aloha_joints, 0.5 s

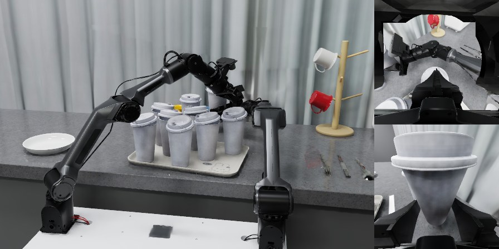R joints 6 138 -122 -93 -49 81, 615 -97 100, 57 80 -19, 82 -57 6, 68. L joints -50 128 -147 -3 57 0, 387 -169 205, 50 -60 -62, -76 -65 0, 0. Camera -910 -228 513, 94 16 -30, 17 -99 0
[-0.873, 2.242, -2.571, -0.049, 0.997, -0.006, 0.00, 0.103, 2.405, -2.123, -1.622, -0.862, 1.419, 0.68]

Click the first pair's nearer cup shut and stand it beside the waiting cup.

[-0.873, 2.242, -2.571, -0.049, 0.997, -0.006, 0.00, 0.120, 2.463, -2.139, -1.632, -0.862, 1.431, 0.64]
